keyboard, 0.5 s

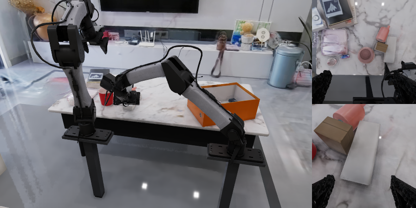R -142 547 1008, 9 68 73, 100 -3 -9, 84. L -291 297 1063, 8 90 43, 98 1 -20, 94. Camera 602, 0 49 87, 100 0 0

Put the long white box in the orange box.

R> a1 w1 x1
